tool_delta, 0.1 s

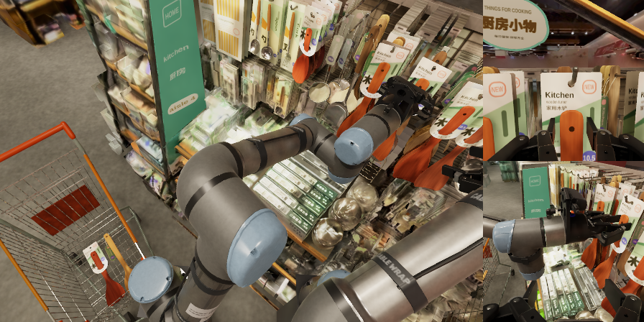R 445 468 315, -44 53 72, 86 1 51, 88. L 478 497 566, 75 0 66, 66 0 -75, 43. Camera 1884, 1 84 55, 100 -1 0

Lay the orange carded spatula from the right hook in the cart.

R500500500 L500500496500500500501
